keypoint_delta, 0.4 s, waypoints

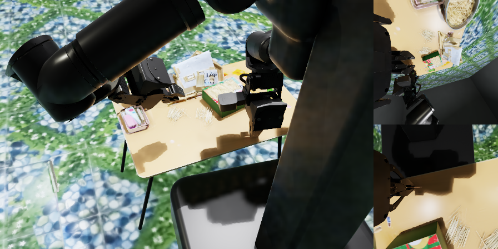R 216 822 773, 0 100 0, -17 0 98, 1. L -29 676 792, 71 54 45, 62 -78 -4, 16. Camera 835, 0 71 70, 100 0 0

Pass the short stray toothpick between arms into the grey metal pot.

R500472505500499504501499495 L500500500502497499497504500
